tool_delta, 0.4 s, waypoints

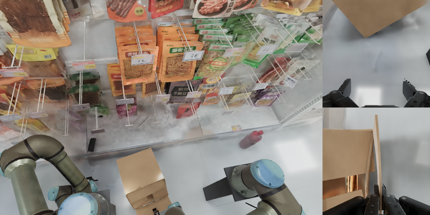R 89 1392 38, -26 71 66, 25 71 -66, 5. L -310 1483 183, 63 75 21, 23 7 -97, 88. Camera 1539, 8 86 50, 100 -9 0

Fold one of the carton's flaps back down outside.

R500485480500501500496 L500500500499502500500
